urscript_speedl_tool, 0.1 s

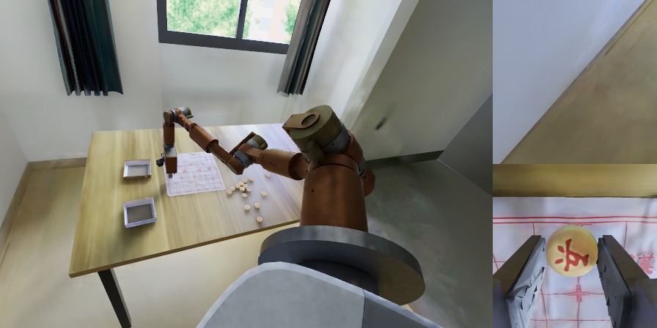R -218 737 799, 0 100 0, -34 0 94, 23. L -660 851 -234, -58 76 29, 46 1 89, 84. Base. Head -62 45. Camera 778, 11 61 78, 98 -17 0

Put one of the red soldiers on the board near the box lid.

speedl(in_tool([0.007, 0.011, 0.027, 0.00, 0.00, 0.00]), a=5) # right
rq_move(219) # right
speedl(in_tool([0.000, 0.000, 0.000, 0.00, 0.00, 0.00]), a=5) # left
rq_move(3) # left
set_base([0.000, 0.000, 0.00])
set_head([0.00, 0.00])
